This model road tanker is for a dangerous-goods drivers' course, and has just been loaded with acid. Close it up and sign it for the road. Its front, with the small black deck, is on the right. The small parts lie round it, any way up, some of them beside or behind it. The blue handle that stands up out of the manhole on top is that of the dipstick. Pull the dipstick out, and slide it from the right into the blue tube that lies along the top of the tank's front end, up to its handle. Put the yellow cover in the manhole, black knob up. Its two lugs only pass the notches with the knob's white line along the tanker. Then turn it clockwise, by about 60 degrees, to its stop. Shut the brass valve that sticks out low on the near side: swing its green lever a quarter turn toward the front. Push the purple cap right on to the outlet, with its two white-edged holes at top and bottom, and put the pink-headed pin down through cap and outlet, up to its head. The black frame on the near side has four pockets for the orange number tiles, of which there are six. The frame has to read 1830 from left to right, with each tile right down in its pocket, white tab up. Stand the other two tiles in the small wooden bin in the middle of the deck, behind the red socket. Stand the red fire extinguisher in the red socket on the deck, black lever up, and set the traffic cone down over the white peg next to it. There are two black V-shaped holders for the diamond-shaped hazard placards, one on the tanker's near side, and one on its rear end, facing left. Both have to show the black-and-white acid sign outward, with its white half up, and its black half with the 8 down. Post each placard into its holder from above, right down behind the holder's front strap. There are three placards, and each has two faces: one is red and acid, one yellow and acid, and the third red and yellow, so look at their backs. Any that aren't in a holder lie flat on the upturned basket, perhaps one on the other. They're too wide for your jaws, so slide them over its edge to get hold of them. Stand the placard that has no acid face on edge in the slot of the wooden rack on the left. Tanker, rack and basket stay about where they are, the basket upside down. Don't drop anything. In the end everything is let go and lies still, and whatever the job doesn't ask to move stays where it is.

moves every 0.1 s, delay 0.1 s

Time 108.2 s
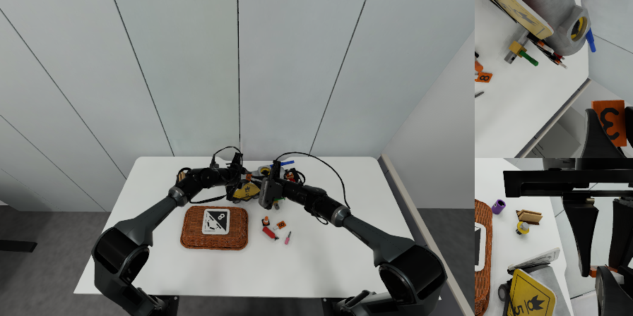C551 R507662362425536555519431570009 L504666367563564544521432570025

L500500499500500500507
R502501501
R502502502
R502501502
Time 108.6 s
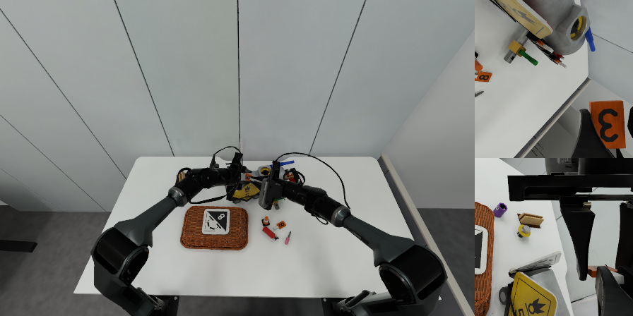C551 R507662361424535554518431570009 L504666366563564544521432570033

R503501502 L496497497
R502501502 L491492495
R506501508498506500492 L484484490
R510502514496510501492 L477480486
R522505528491521503492 L465478482501501504500
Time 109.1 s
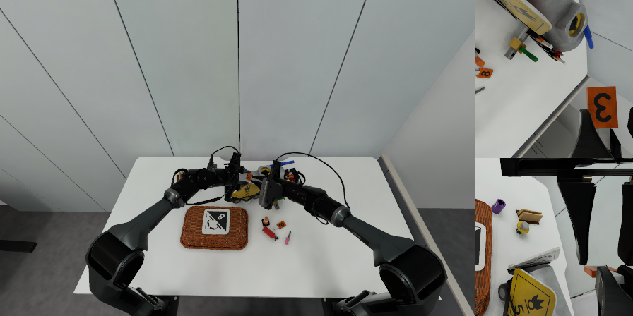C551 R508663362426536557520432570009 L502662364563563544520431570033

R531507539487530504492 L456479480503501507500
R541512546481538506492 L440490480510504516527
R546516547478541506492 L428502481515507523527
R547522541474541508492 L420514483519510531516
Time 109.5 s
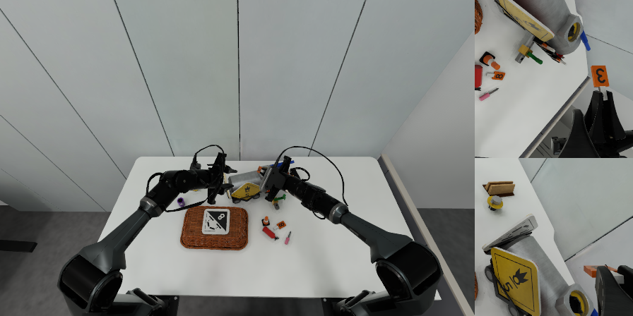C551 R519666374447544572547444569009 L487655357559565547527429565051

R547526535472541509492 L419521483520512535500
R543532526469539511492 L419525482518513538500
R541537520467538511492 L420527481517514540500
R534543513466534512492 L422529479514515541500
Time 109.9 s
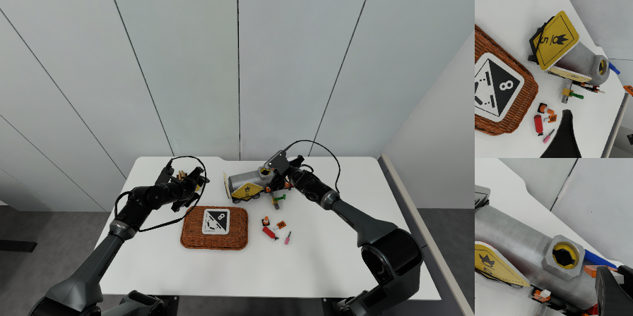C551 R533676384476565572579470553009 L461661351541572555559433544060

R528547508465531513492 L422530478512515543500
R519549503471523510492 L425530476509515543500
R511548500476515506492 L427529475506515543500
R505537499485508502492 L437525478504513538500
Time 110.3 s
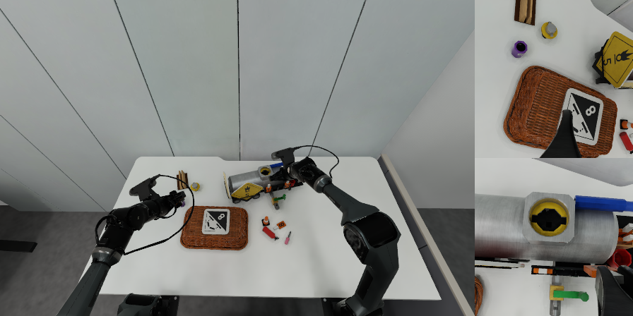C551 R542692385488586550595496530009 L436671342517578560589462525060

R502525501492503500492 L446521481501511533500
R502510503 L461514487500508524500
R502501505 L472509491500506518500
R502497505 L483504496500503511500
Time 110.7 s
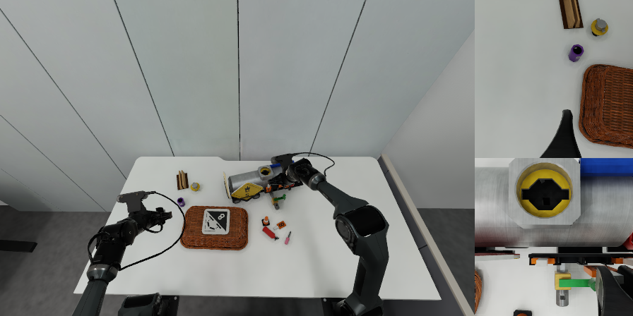C551 R542701384490591540597500526009 L420677336499580560599492513060

R502496505 L490501499501502506500
R502496505 L493500501501500503500
R501497505 L495500501
R501498503 L497500502
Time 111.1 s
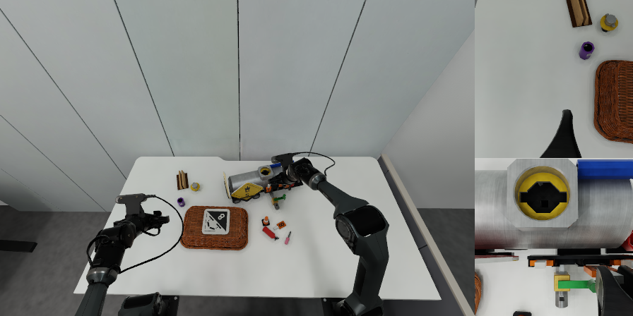C551 R543701384490591540597500525009 L418678335495580560600499510060

L497499502
L497500501
L498500501
hold
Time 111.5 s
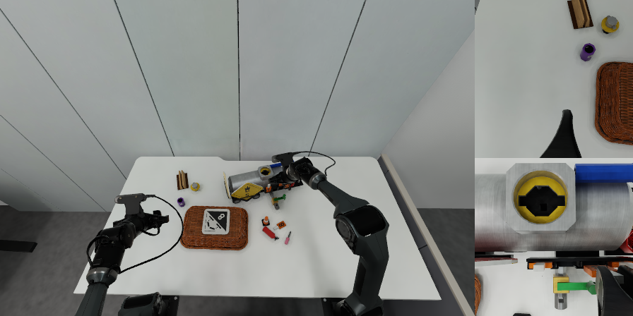C551 R543700385490591541597500525009 L417678335495579561599499510060

hold
hold
R500502501498500499492
R500504501497500499492
R500506500496500499492
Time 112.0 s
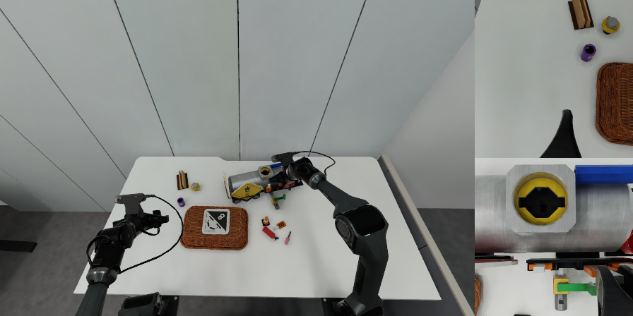C551 R543701386490591541597500525009 L417678335494579561599499510060

R501507497496500499492
R501507496496500499492
R500507496497500499492
R500506497
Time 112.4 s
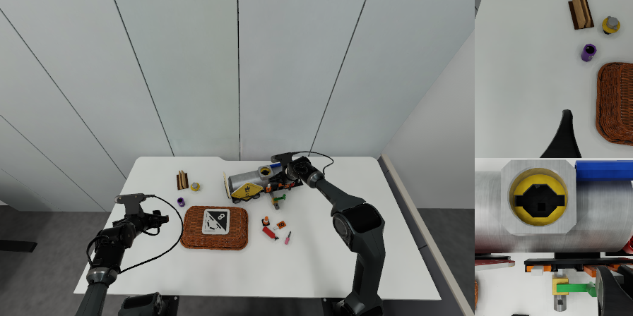C551 R543702386491592538597499525009 L417678335494579561599499510060

R500506497
R499506499
R499507502500500500492
R499507501
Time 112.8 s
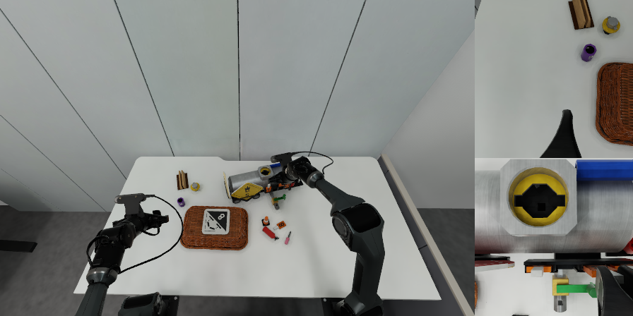C551 R543703386491592538597499525009 L417678335494579561599499511060

R500504500
R500502499
R500502499
hold
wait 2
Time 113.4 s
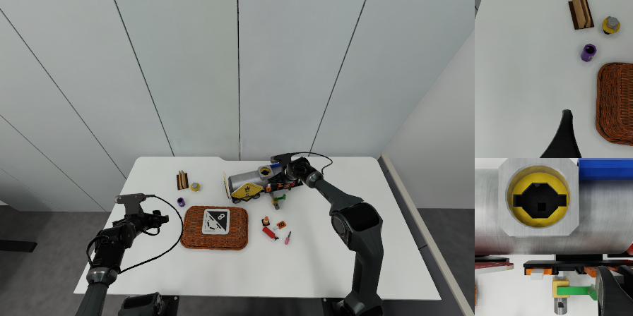C551 R543704386491592538597499525009 L417678335494579561599499511060

hold
hold
hold
hold
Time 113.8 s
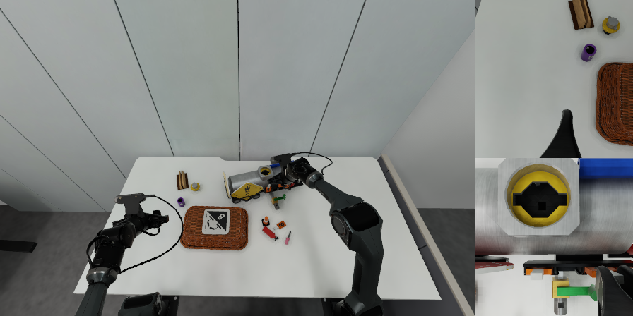C551 R543705386491592538597499525009 L417678335494579561599499511060

R500504499
R500508500
R500511500
R500513500500500501492
R500511500
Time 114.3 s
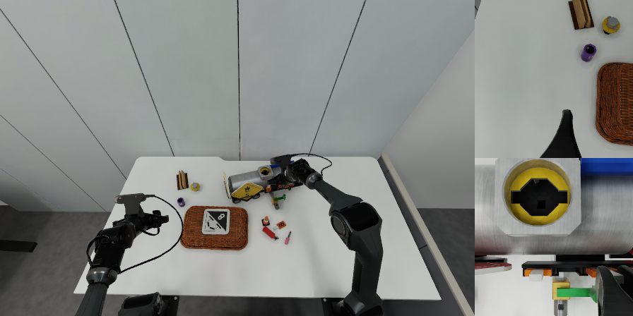C551 R543706386491592538597499525009 L417678335494579561599499511060

R500509500
R500505500
R500503500
R500502500
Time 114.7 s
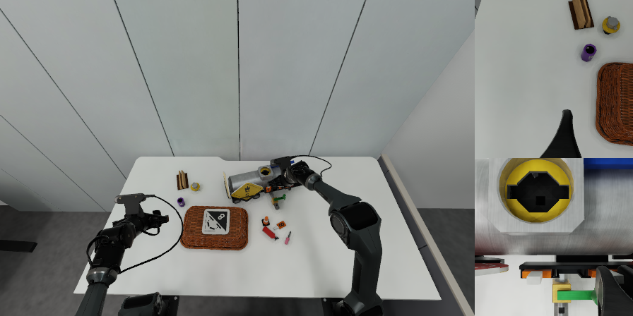C551 R543709386490592539597500526009 L417678335494579561599499511060

R500502500
R500502500499500500514
R500502500499500500509
R500501500500500500506
hold
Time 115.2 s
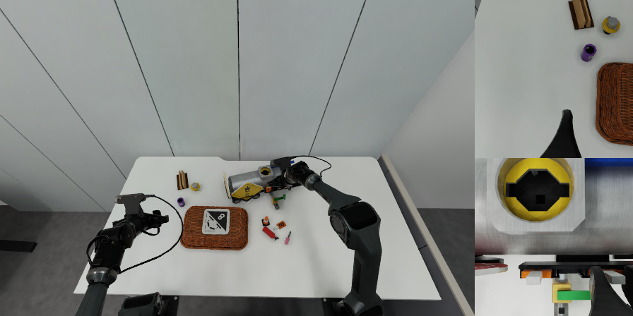C551 R543709386490592538597500526019 L417678335494579561599499511060

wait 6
R501493497 L497503507500501503500
R502487494 L495505513500501505500
R504472486 L492512532502503510500
R506460480 L491517547504504514500
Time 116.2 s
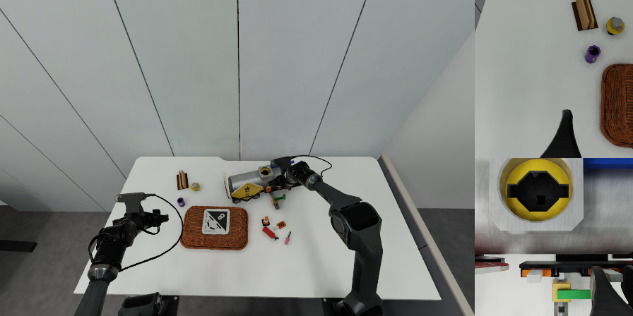C551 R543707386490591539597500526018 L416679338492579561599503510060

R517455465498501500540 L496523562507509514500
R527454452498502500540 L503527571509513513500
R541462440498504500528 L515533571510518507500
R550469436499507500508 L525538569509521501500
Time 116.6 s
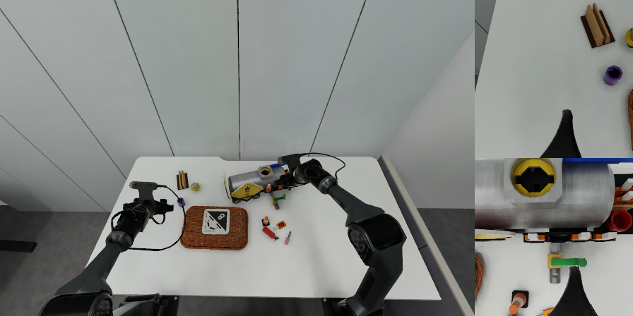C551 R549692375490591540597500523055 L414690357486575565598517501060

R555477434502509501500 L532541559506522495500
R537487455502506501500 L525528539503516494500
R537489456504507501500 L528532535501516491500
R541488453508509501500 L531539534499516489500
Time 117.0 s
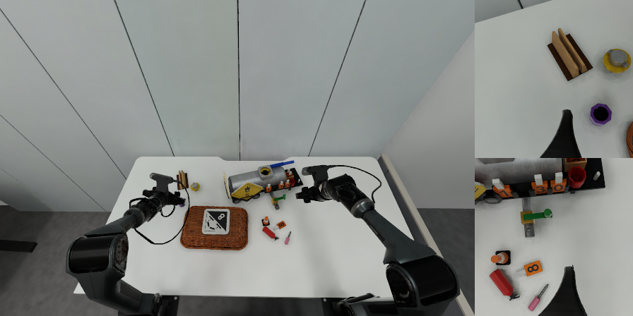C551 R564684356493590542599500514060 L423703374504572570597514480060

R551485443512513501500 L536549537498518487500
R547486448513513500500 L531545533498513490500
R540488456513513499500 L525538530499509493500
R528492470510510499500 L516524523501504496500
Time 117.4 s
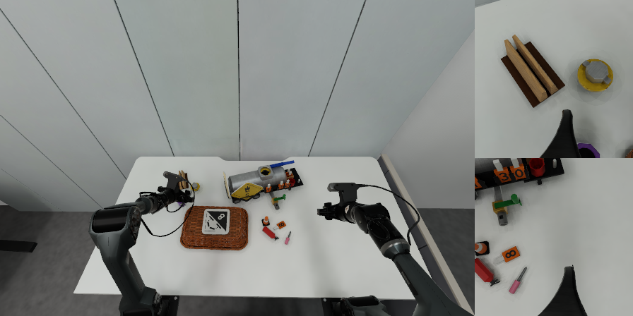C551 R580680339500584554600500500060 L432719385524572565594501465060

R519495479507507499500 L511514517501502498500
R510497490504503499500 L507505510
R504498496 L504499506
L503498503
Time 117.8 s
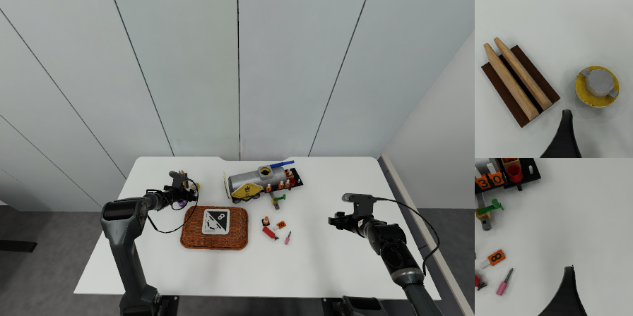C551 R586678332505580560600500491060 L435725390527572564593499462060

L502497503
L502497503
L502498502
L502498501
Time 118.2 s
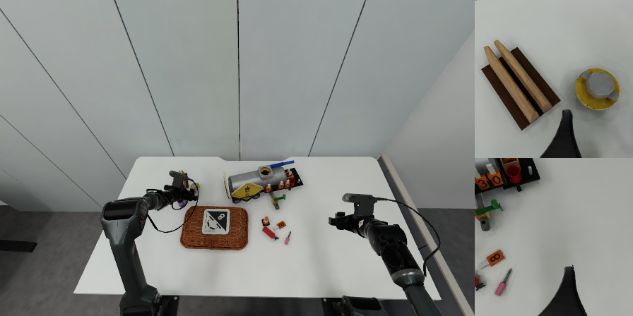C551 R586678332505580560600499492060 L436725390527572564593499462060

hold
hold
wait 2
L502503504501501501500
L504506508501503501500
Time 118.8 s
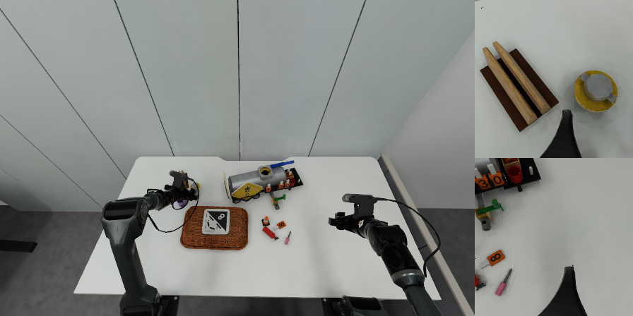C551 R586678332505580560600499492060 L436725391527571565593499462060

L506512514
L508517516
L509519516
L509519515
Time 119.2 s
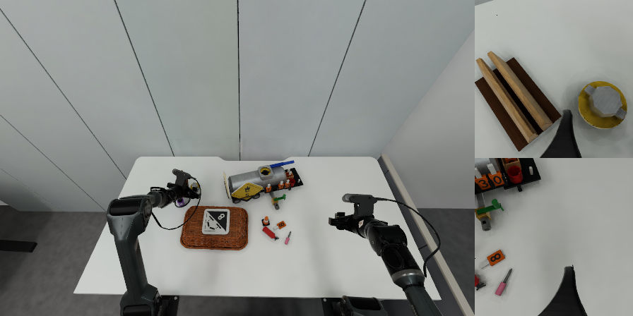C551 R586678332505580560600499492060 L437728395528571565592500461060

L506516513
L504513510
L501509505
L499505502
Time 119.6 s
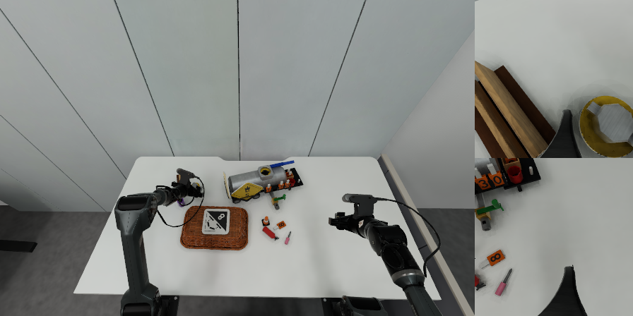C551 R586678332505580560600499492060 L440733399529570565591499460060

L498503500
L498502500
L498503500
L498503499
L499502499
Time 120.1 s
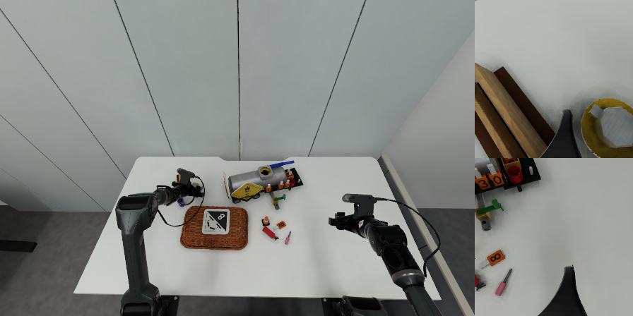C551 R586678332505580560600499492060 L441733400529571565592499460060

L499502499
L500501499500501500460
L500501499500501500460
L500500500500500500460
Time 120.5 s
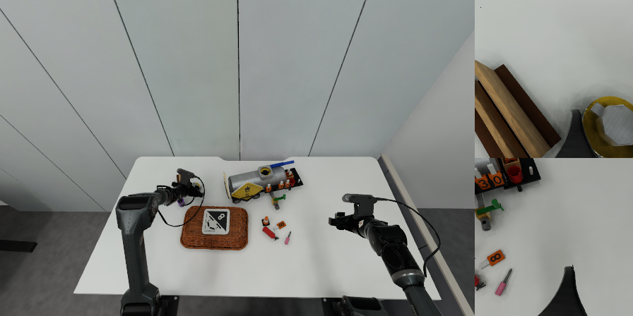C551 R586678332505580560600499492060 L440734400528571564592500460046

L500500500500501500460
L500500500500501500460
L500500500500501500460
hold
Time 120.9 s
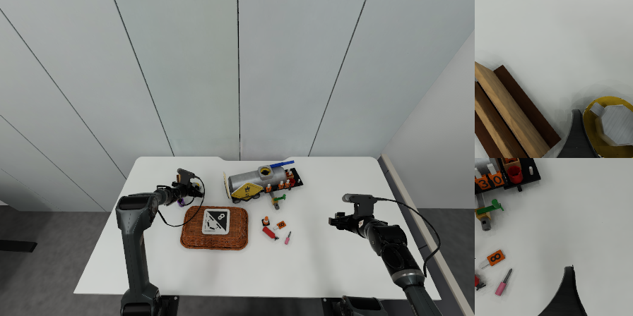C551 R586678332505580560600499492060 L440734400529571564591500459046

hold
hold
hold
R498498505505501501500 L499493500
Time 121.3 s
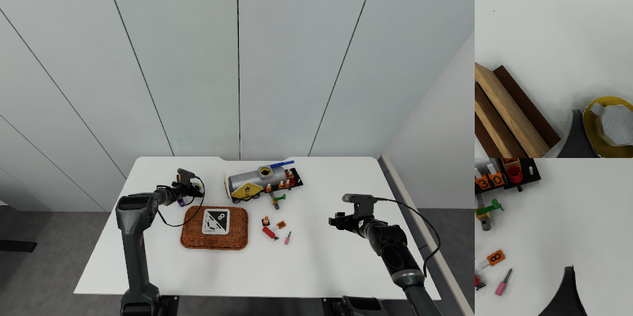C551 R586678332505580560600499492060 L440734400529571564591500459046

R496496511509502502500 L499486500
R488489523519503507472 L500469500500497499490
R481483533528503510472 L500451501501495499490
R468478538533499517484 L506436501500481492490
